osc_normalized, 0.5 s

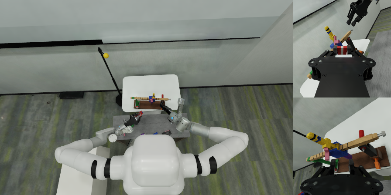R 421 -112 242, 74 40 -54, -5 -77 -64, 25. L 345 80 247, 63 -77 -13, -72 -51 -48, 21. Camera 37 14 1368, 38 0 -93, -4 -100 -2

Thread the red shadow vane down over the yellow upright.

[0.000, 0.001, -0.002, 0.000, 0.000, 0.000, 0.27, 0.281, -0.162, 0.363, 0.147, -0.508, -0.192, 1.00]
